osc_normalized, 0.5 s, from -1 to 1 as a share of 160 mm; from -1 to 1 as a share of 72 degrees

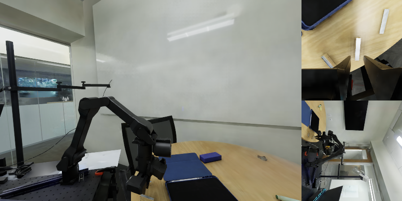R 351 -40 52, -3 1 -100, -29 -96 0, 26. Camera 433 -491 436, -10 99 -7, 99 10 -4

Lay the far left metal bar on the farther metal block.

[-0.508, 0.339, 0.485, 0.003, 0.002, 0.302, 0.33]
